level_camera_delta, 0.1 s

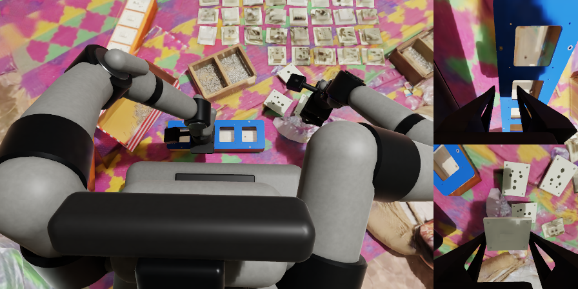R 258 868 374, -11 99 7, 51 0 86, 75. L -64 935 291, 1 100 0, 2 0 100, 41. Camera 986, -3 95 30, 100 3 0

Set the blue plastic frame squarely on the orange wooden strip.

R500500500500500500489 L500491500500500500501
